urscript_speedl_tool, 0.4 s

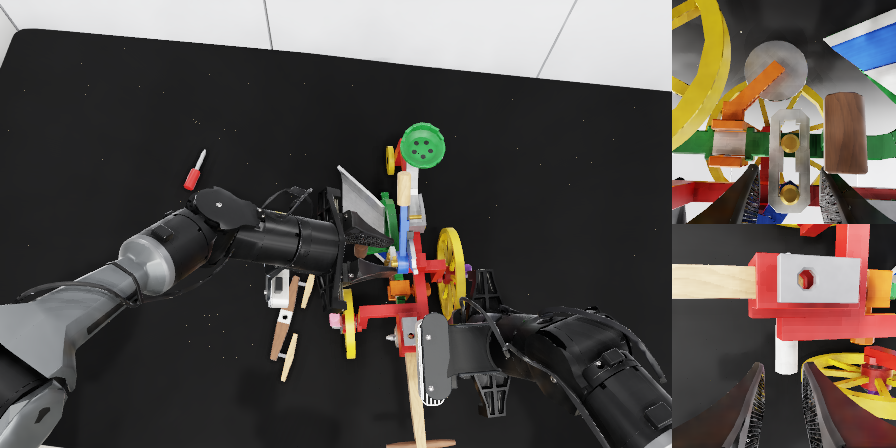R 131 696 134, -28 93 24, -6 -26 96, 19. L 54 708 232, 85 53 3, -5 3 100, 31. Camera 800, 0 93 36, 100 0 0

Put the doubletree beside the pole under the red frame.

speedl(in_tool([0.000, 0.000, 0.000, 0.00, 0.00, 0.00]), a=5) # right
rq_move(208) # right
speedl(in_tool([-0.002, -0.001, -0.052, 0.00, 0.00, 0.00]), a=5) # left
rq_move(177) # left
